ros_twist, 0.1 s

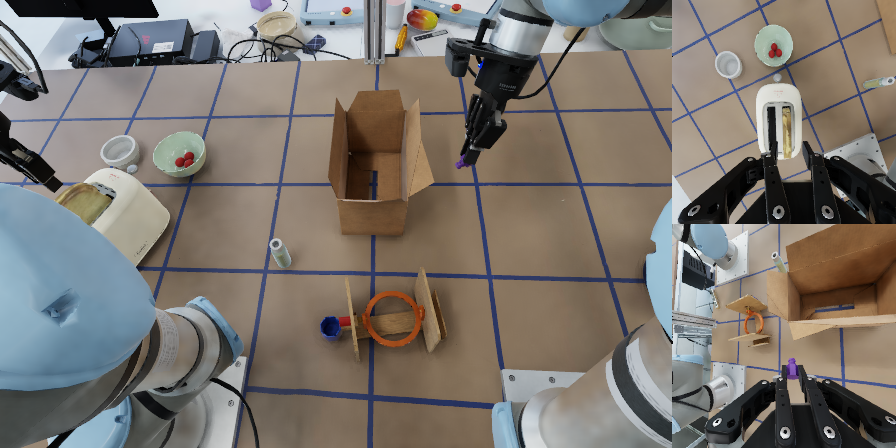R 449 -171 238, -38 21 -90, 92 1 -39, 21. L 358 567 286, 0 1 -100, -41 -91 -1, 41. Camera 1 -2 775, 49 10 -87, 6 -100 -8

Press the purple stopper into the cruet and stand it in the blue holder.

right_twist: {linear: {x: -0.015, y: 0.050, z: 0.029}, angular: {x: -0.15, y: 0.01, z: -0.15}}
right_gripper: {position: 0.000}
left_twist: {linear: {x: 0.000, y: 0.000, z: 0.000}, angular: {x: 0.00, y: 0.00, z: 0.00}}
left_gripper: {position: 0.041}
